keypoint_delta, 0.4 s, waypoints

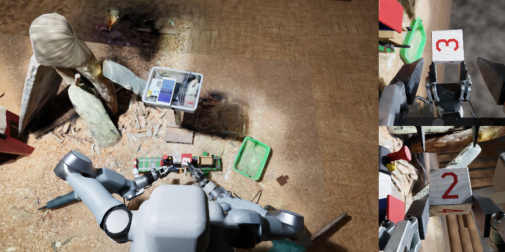R -9 1283 301, -67 2 74, 13 -98 14, 45. L -79 1271 289, 87 17 45, 14 -98 11, 62. Camera 1568, 0 92 40, 100 0 0

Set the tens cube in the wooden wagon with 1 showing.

R496500503502451505490539491 L500500500501496500500504499
